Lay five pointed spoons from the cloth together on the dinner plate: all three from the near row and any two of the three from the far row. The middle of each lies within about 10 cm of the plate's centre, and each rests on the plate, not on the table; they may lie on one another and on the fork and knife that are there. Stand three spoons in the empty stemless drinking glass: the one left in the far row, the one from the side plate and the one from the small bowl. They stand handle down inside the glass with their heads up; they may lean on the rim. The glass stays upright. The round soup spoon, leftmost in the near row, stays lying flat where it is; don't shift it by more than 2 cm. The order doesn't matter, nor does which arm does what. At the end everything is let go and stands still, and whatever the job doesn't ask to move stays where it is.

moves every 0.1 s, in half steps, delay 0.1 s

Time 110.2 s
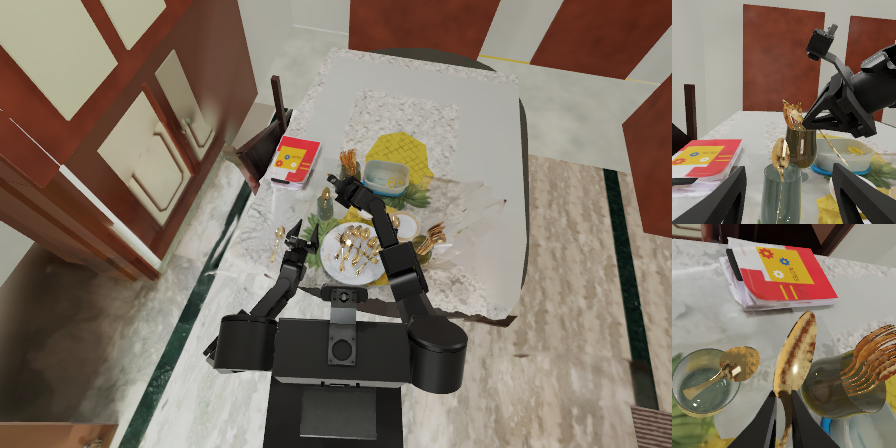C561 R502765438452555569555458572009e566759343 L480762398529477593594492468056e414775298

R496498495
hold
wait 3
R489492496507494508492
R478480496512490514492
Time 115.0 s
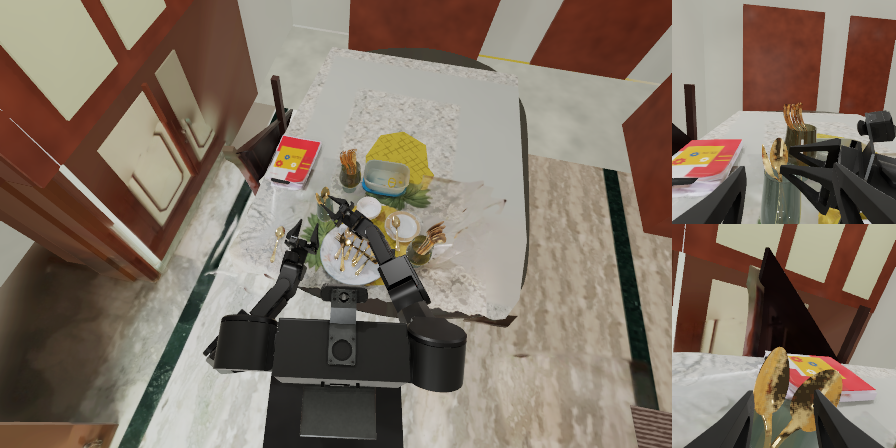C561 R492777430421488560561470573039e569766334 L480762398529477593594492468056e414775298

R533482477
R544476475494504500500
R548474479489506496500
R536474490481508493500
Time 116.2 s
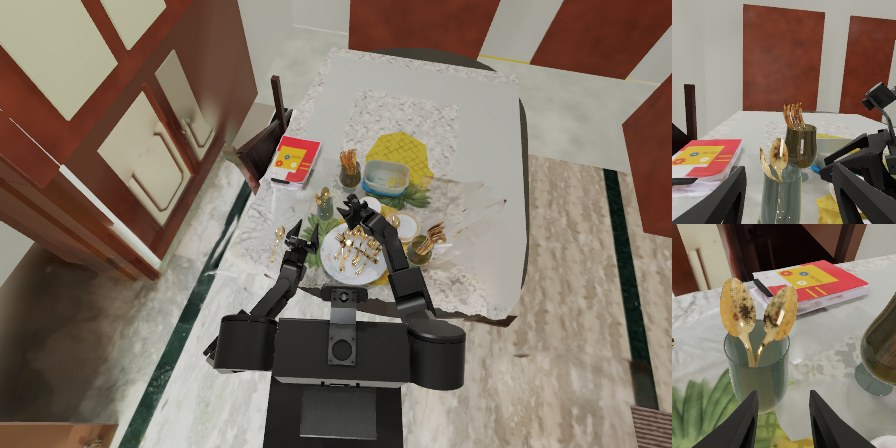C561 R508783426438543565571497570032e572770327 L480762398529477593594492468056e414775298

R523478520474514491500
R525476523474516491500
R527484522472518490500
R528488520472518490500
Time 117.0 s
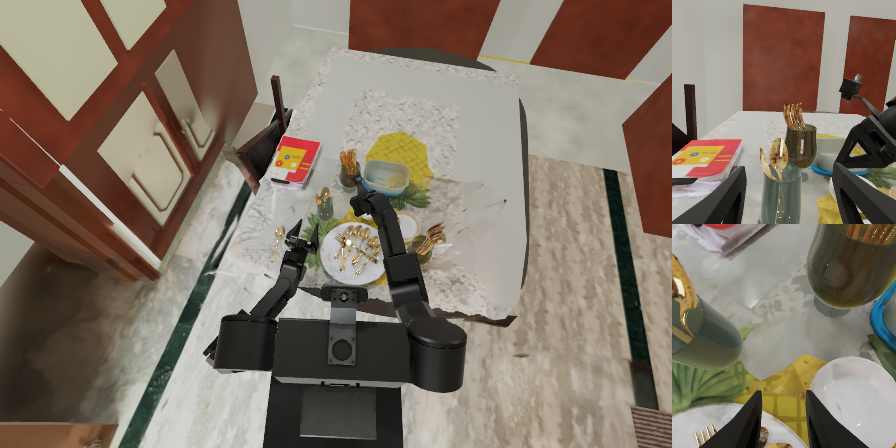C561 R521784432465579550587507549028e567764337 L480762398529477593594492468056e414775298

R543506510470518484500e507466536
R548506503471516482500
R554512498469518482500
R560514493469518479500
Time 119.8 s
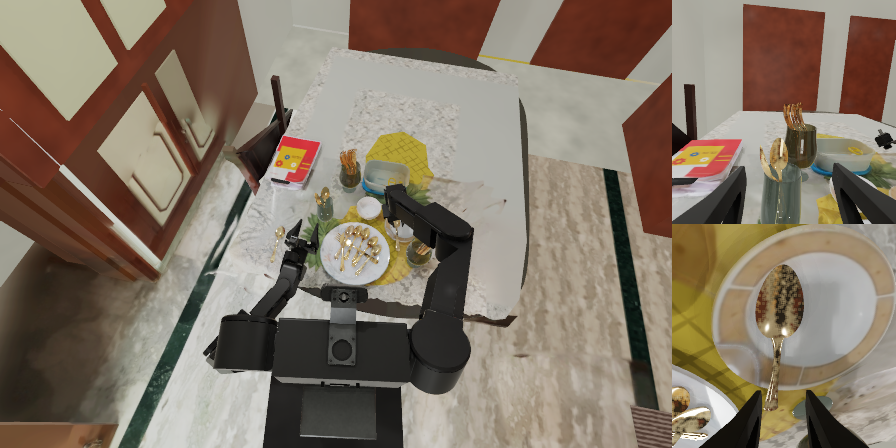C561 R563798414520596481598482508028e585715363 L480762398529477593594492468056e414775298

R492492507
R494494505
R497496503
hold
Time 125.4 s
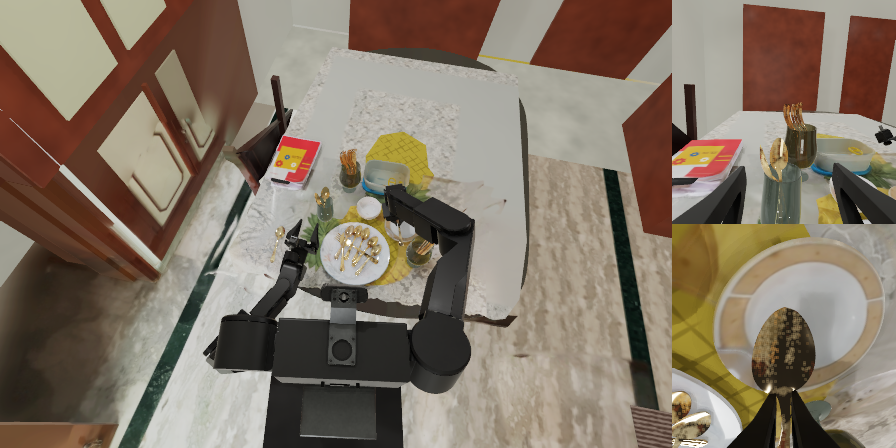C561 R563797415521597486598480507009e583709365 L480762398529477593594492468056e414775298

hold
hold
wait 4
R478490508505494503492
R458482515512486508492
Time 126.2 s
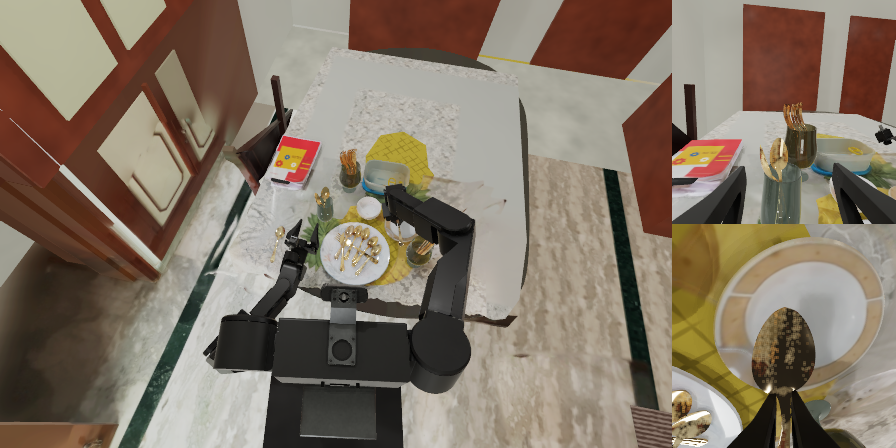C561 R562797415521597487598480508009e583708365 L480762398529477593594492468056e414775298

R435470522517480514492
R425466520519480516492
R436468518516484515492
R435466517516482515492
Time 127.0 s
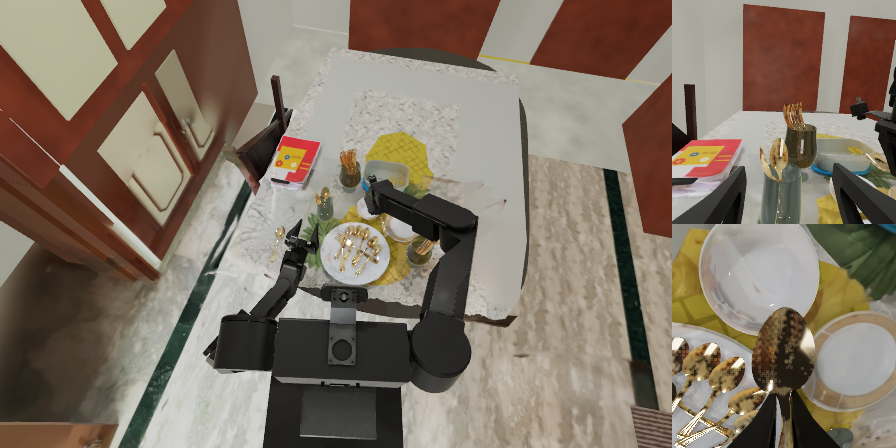C561 R542787422506599512596491527009e584704365 L480762398529477593594492468056e414775298

R405438524525474526492
R407436525527476525492
R409438520525476523492e500510500
R411442519524476524492e499516498
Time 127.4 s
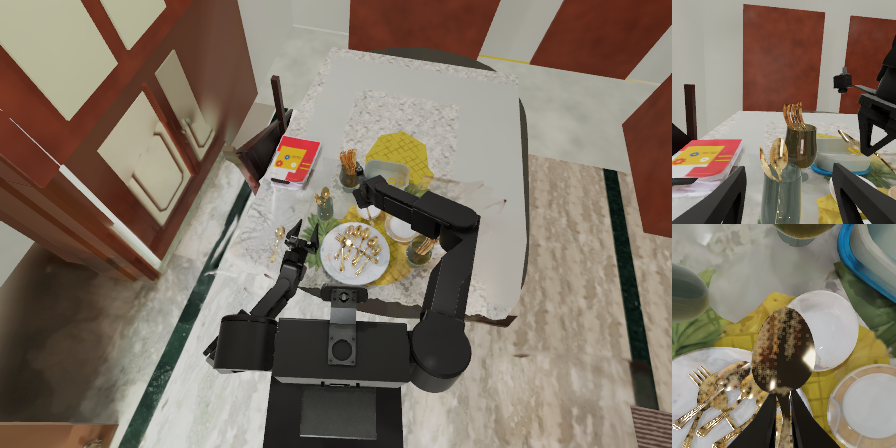C561 R526774429488594531590497543009e585702365 L480762398529477593594492468056e414775298

R437466507513488521492
R469500492501496507492
R481512490
R485506495
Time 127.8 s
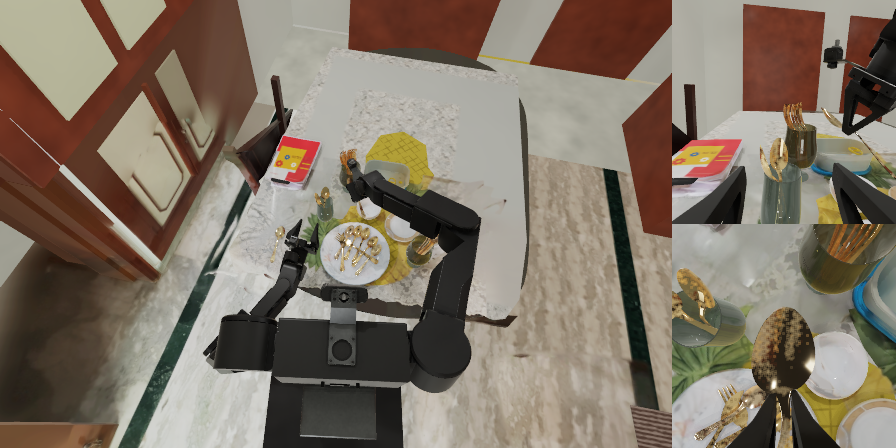C561 R520769431479591536588502548009e586703364 L480762398529477593594492468056e414775298

R483504496
R483504496
R486502496
R493500498
hold
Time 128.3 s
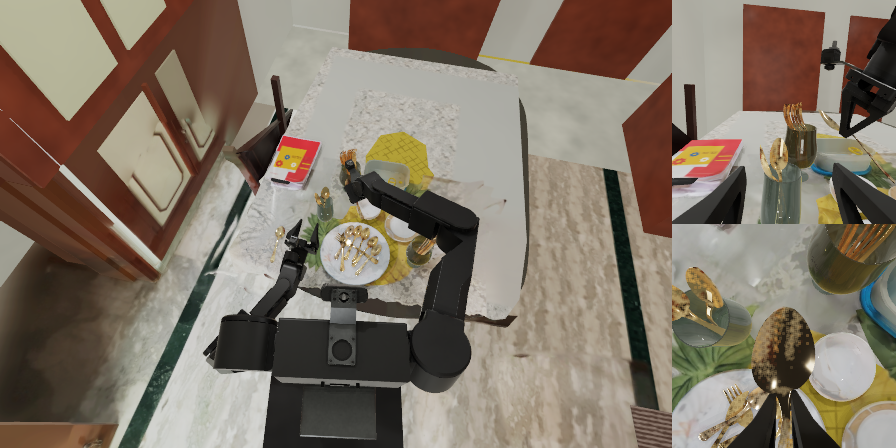C561 R518769430478591535587503549009e585703365 L480762398529477593594492468056e414775298

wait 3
R481494503505492503492
R463484506512484508492
R445474510518480511492
R435470511522478513492
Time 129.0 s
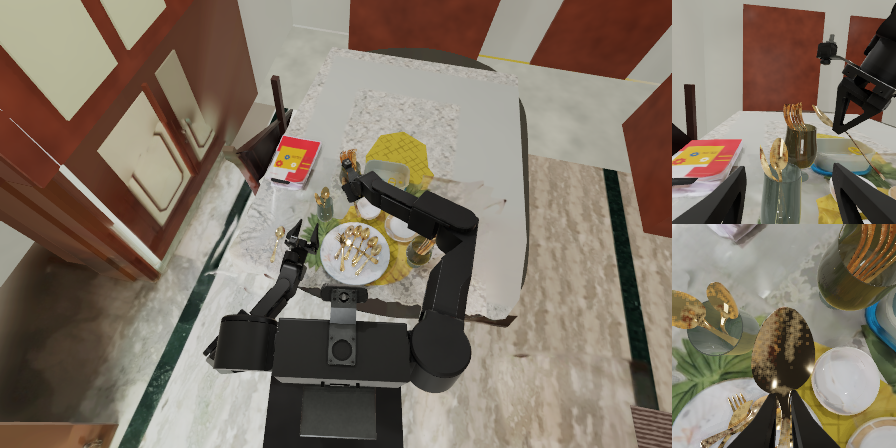C561 R514767431472588539584503554009e585704365 L480762398529477593594492468056e414775298

R434468509524478516492
R438468508524478519492
R448472508524482519492e497526497
R453474509525486520492e497532497
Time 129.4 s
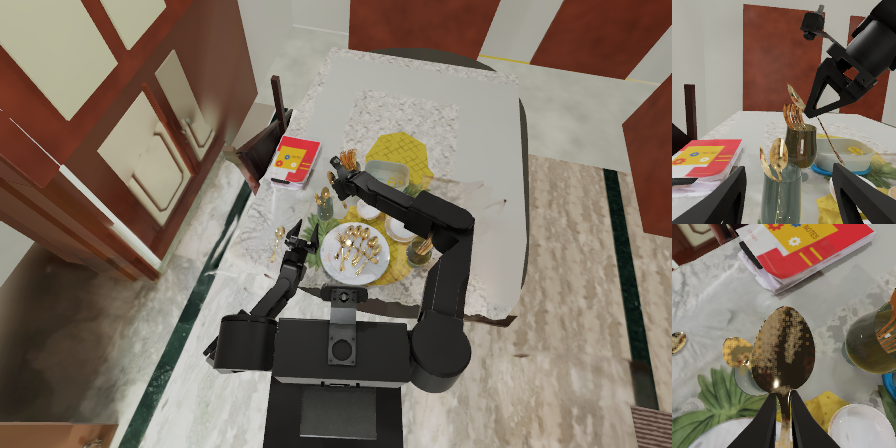C561 R501760434455575549574500568009e583705365 L480762398529477593594492468056e414775298

R454482505524488524492
R461486504525490523492
R470490502525494523492
R473498499522494523492
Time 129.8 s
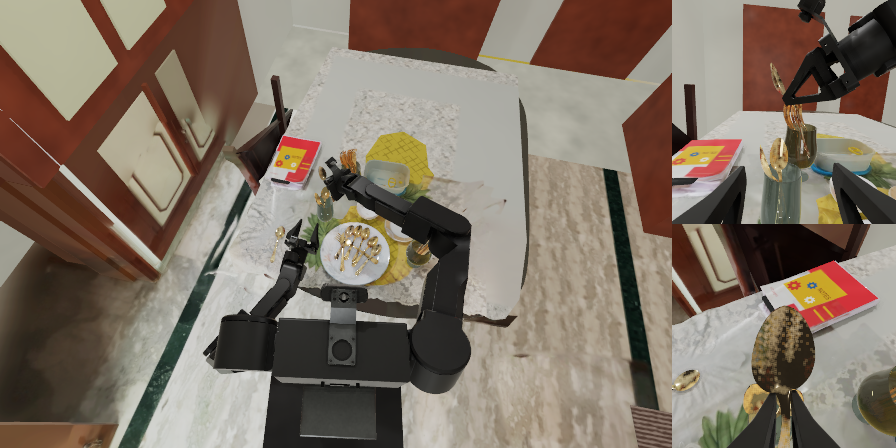C561 R492755436439555558568498573009e583711364 L480762398529477593594492468056e414775298

R483520493516496518492
R495536497510500512492
R506554498
R511564498
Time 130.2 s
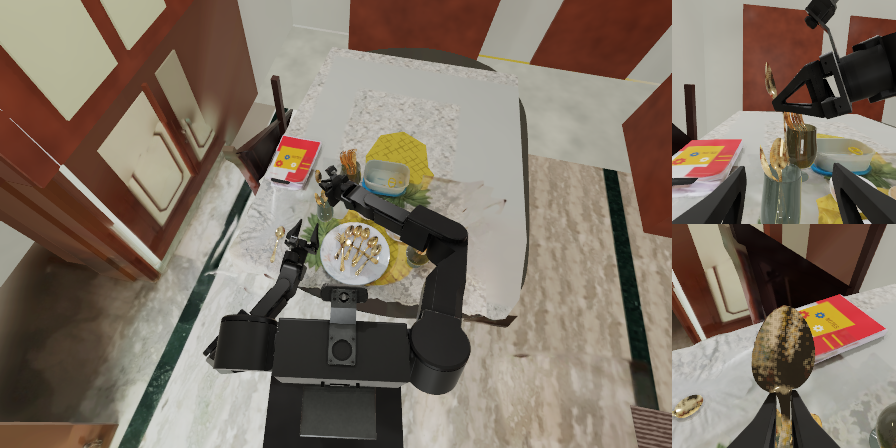C561 R488758434431539561566498576009e583719362 L480762398529477593594492468056e414775298

R518570503
R520570504e495540488
R515554503e495532491
R511544504
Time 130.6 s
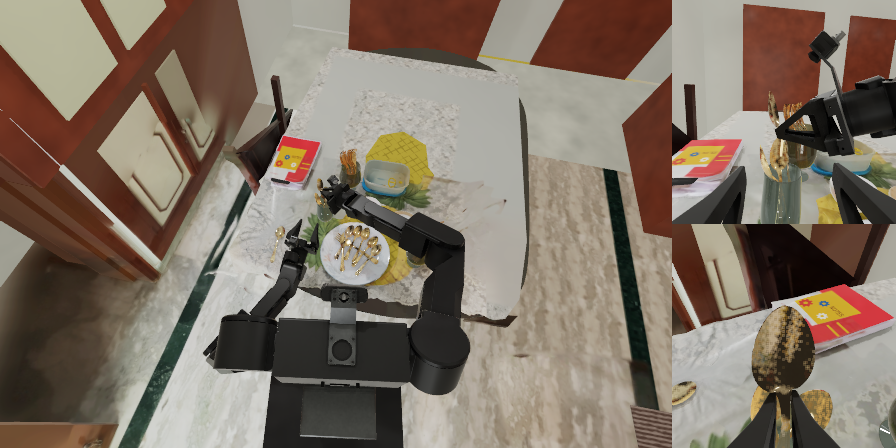C561 R490769433431539561565497576009e582724361 L480762398529477593594492468056e414775298

R512530508
R511528509
R512530508
R510526505
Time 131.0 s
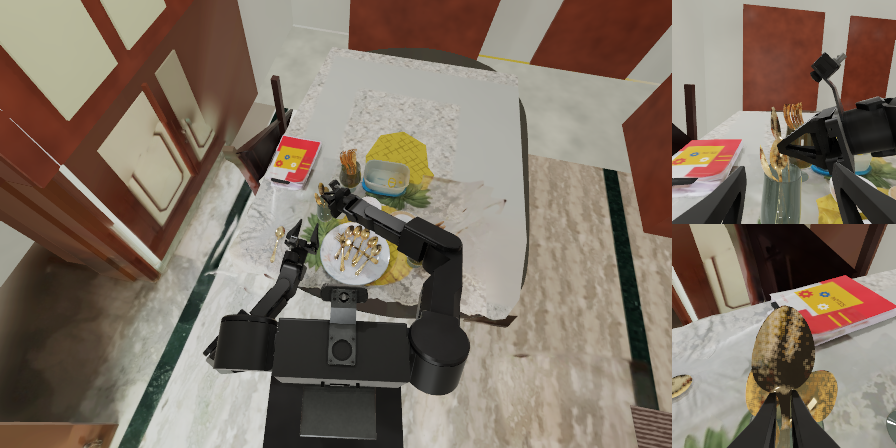C561 R490774433431538561566498575009e582728360 L480762398529477593594492468056e414775298

R508524503
R508522503
R508526503
R508530501
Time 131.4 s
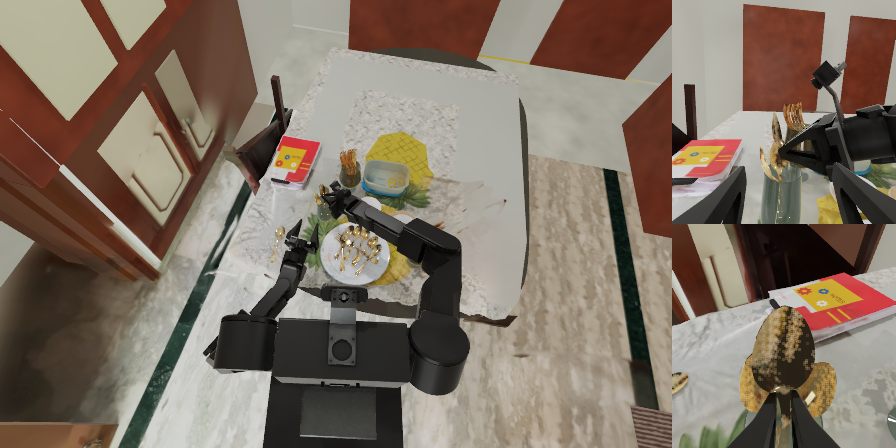C561 R491776433431538562566498575009e581729359 L480762398529477593594492468056e414775298

R508530501
R507522502
R505516503
R505512503
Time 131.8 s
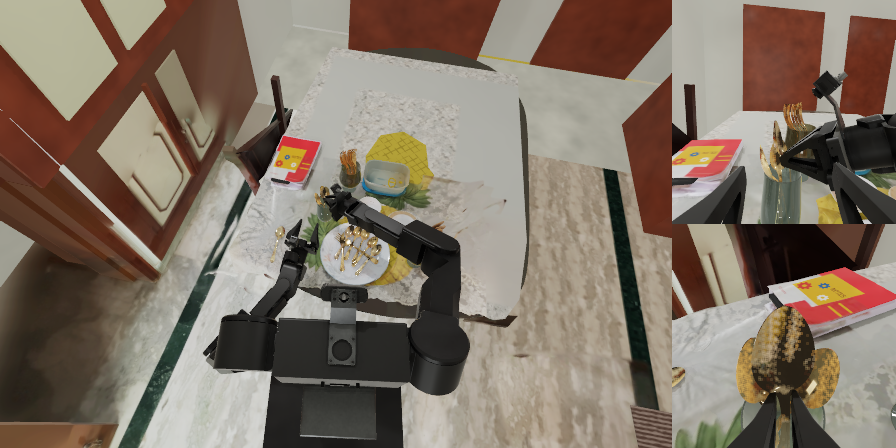C561 R491779433431538562566498575009e581730359 L480762398529477593594492468056e414775298

R505512503
R505508503
R503504503
hold
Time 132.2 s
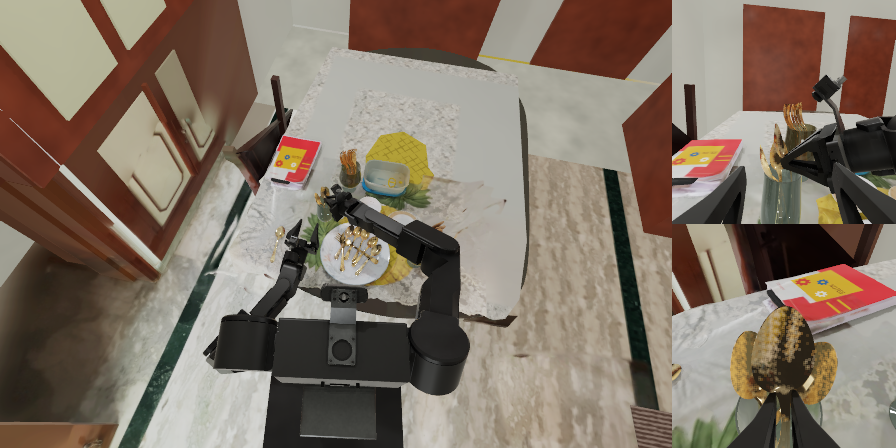C561 R492780433432539562566498575009e580730359 L480762398529477593594492468056e414775298

hold
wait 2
R503498500500500500514
R502496499500498500510
R503496497500500500508
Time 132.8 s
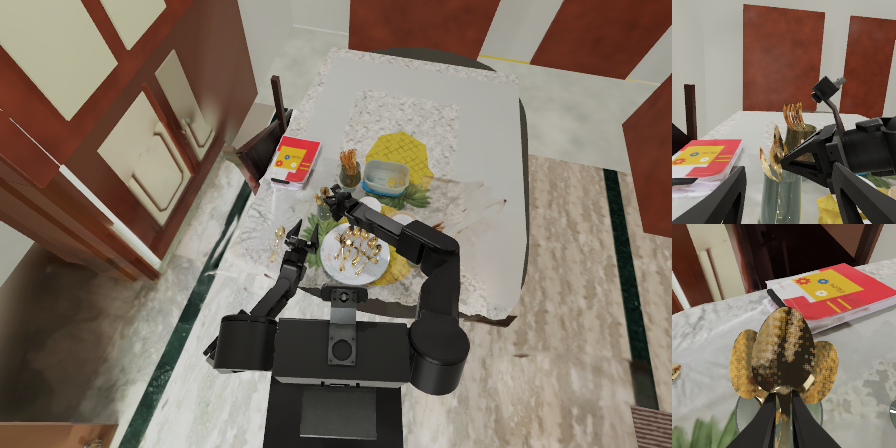C561 R492780433431539561566498575018e580730359 L480762398529477593594492468056e414775298

R506496498
R512484490
R519474486
R533466468500498500508
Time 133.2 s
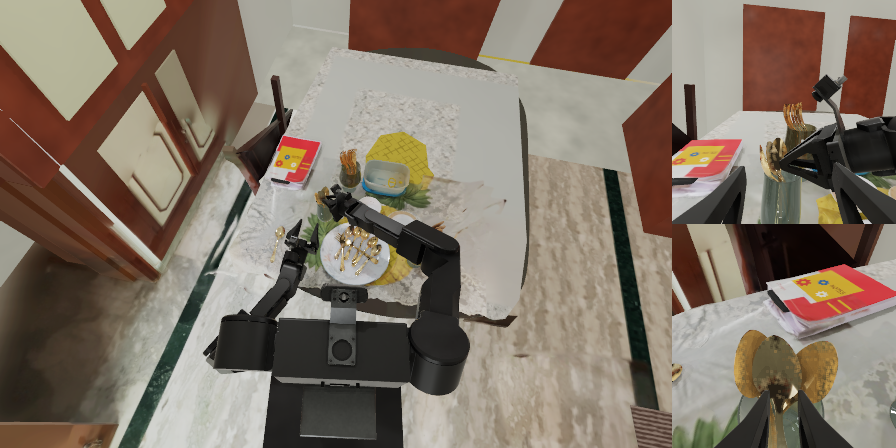C561 R493779431431539561566498575018e583730358 L480762398529477593594492468056e414775298

R545464461500500500509
R547466454498498501525
R536472453498496501520
R528474462500498503512
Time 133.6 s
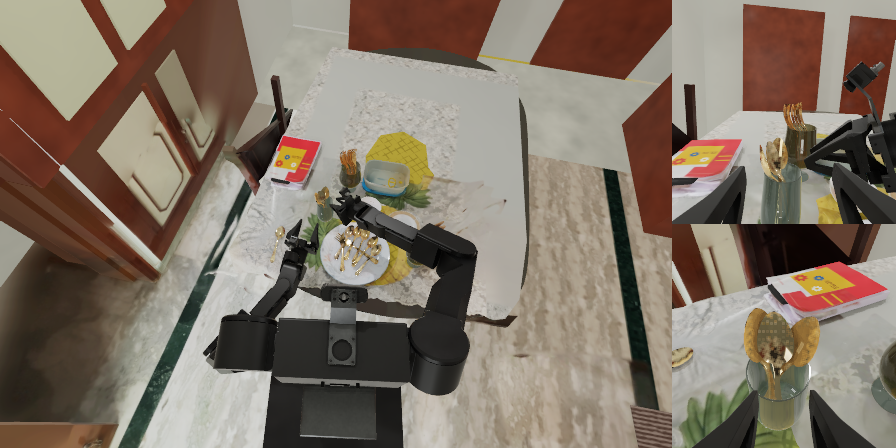C561 R502775425432540561566497575043e593728355 L480762398529477593594492468056e414775298

R522478470e537504476
R519482476498500501516
R517488477498500501516
R517490480498498501510
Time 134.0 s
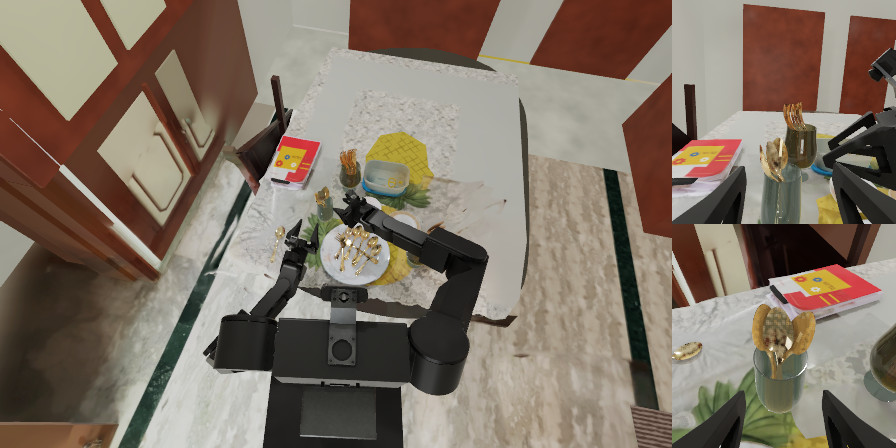C561 R505772421432540561566497575058e599728351 L480762398529477593594492468056e414775298

R518490484
R518490487
R515490484
R514490483
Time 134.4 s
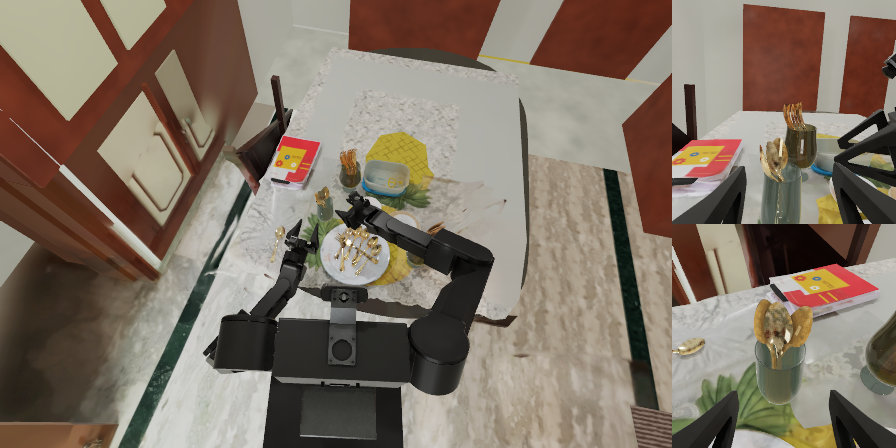C561 R507771420431539561565497576059e601727350 L480762398529477593594492468056e414775298

R511494485
R506494492
R503496495
R503494495
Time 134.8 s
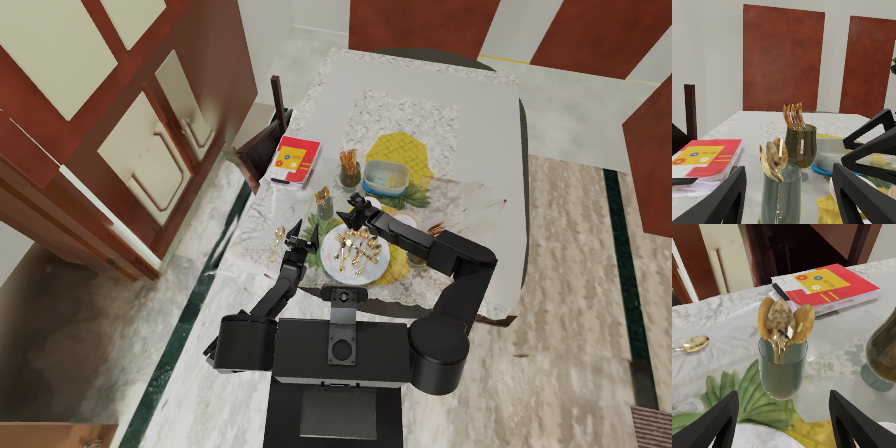C561 R508771418431539561565497576059e603727349 L480762398529477593594492468056e414775298

R503496495
R505496496
R505498496
R504500499
hold
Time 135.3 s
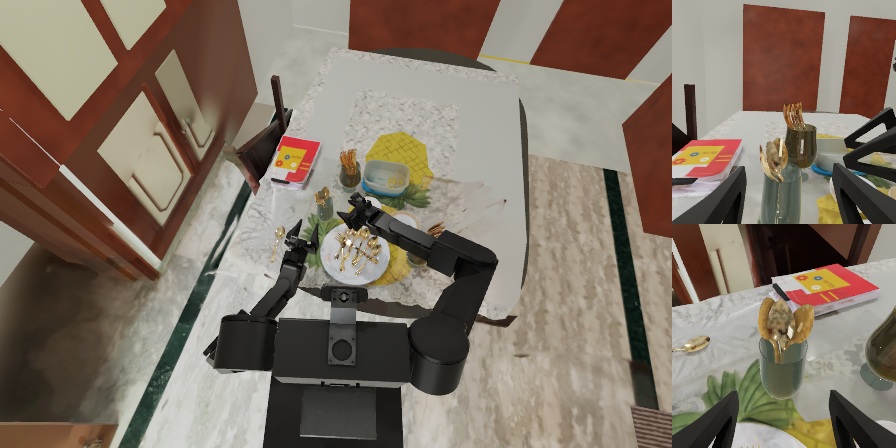C561 R509770418431540561565497576059e603727349 L480762398529477593594492468056e414775298

hold
hold
hold
hold
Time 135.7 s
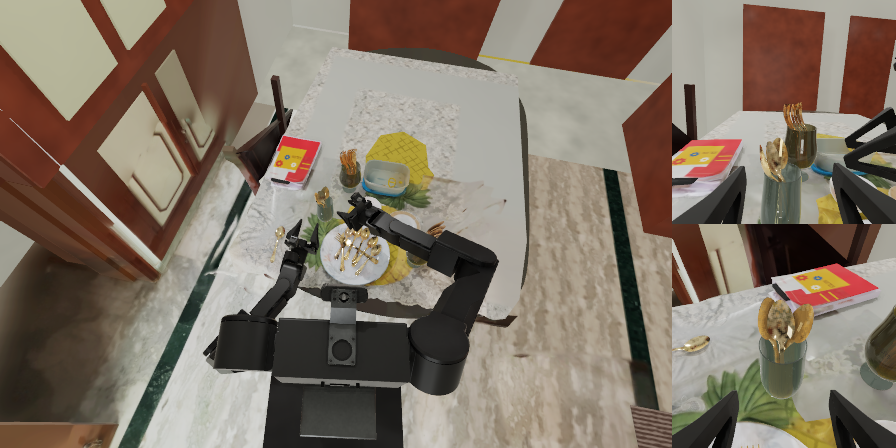C561 R509770418431540561565497576059e604727349 L480762398529477593594492468056e414775298

hold
hold
hold
hold
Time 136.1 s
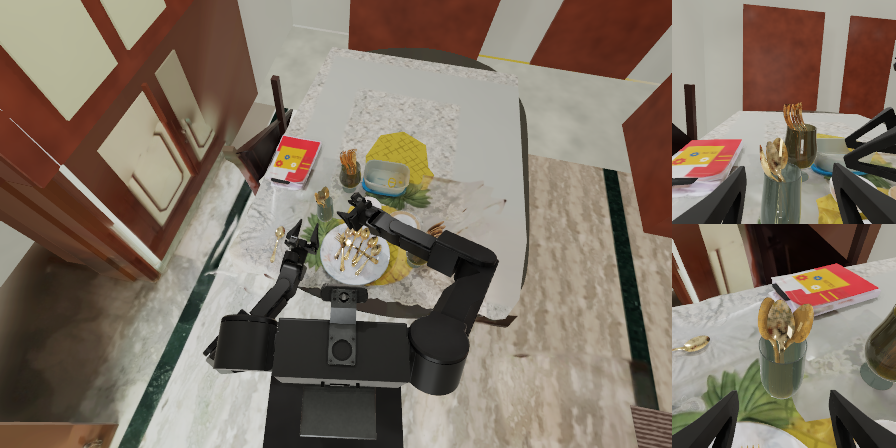C561 R509770418431540561565497576059e604727349 L480762398529477593594492468056e414775298

hold
hold
hold
hold
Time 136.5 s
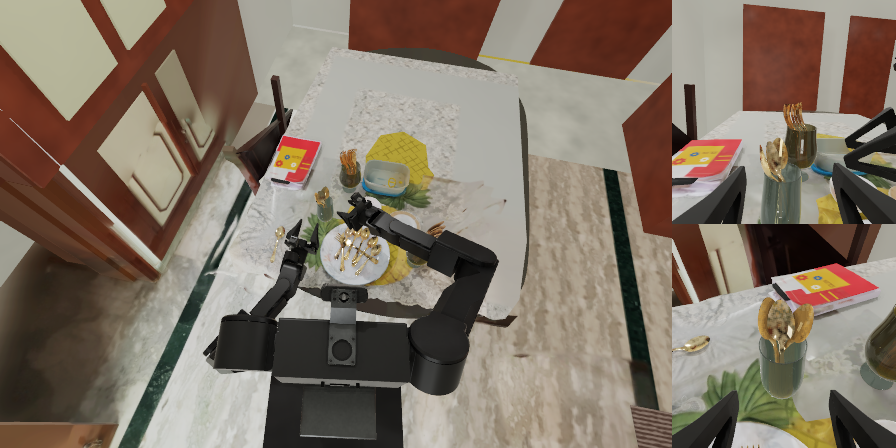C561 R509770418431540561565497576059e604727349 L480762398529477593594492468056e414775298

done
